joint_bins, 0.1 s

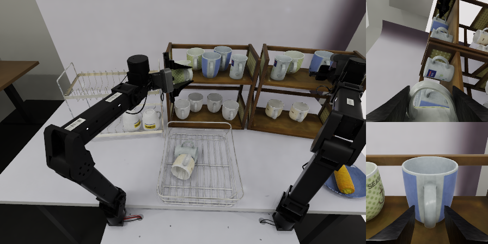R joints -34 91 86 0 -22 -2, 453 -527 343, 98 -20 -9, -20 -98 -1, 33. L joints -22 77 74 4 45 75, 322 43 380, 38 -92 1, -23 -11 -97, 51. Camera -322 50 704, 76 2 -65, 2 -100 0

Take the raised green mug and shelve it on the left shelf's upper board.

123 118 119 128 123 127 111 128 128 128 128 128 128 30
